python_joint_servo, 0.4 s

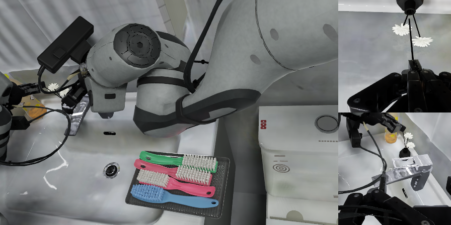R joints -99 -47 152 -79 -11 178 -146, 435 327 287, 57 63 -53, 75 -66 3, 85. L joints -97 -46 108 -141 -4 197 58, 638 556 177, 76 -28 -58, 33 94 -3, 2. Camera -120 36 715, 66 14 -74, -12 -95 -29
right.servo_j([-1.721, -0.815, 2.661, -1.386, -0.192, 3.108, -2.550])
right.gripper.move(0.085)
left.servo_j([-1.687, -0.798, 1.893, -2.456, -0.066, 3.445, 1.012])
left.gripper.move(0.002)

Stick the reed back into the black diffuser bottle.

right.servo_j([-1.721, -0.814, 2.660, -1.388, -0.192, 3.110, -2.550])
right.gripper.move(0.086)
left.servo_j([-1.705, -0.806, 1.907, -2.447, -0.067, 3.455, 1.016])
left.gripper.move(0.000)
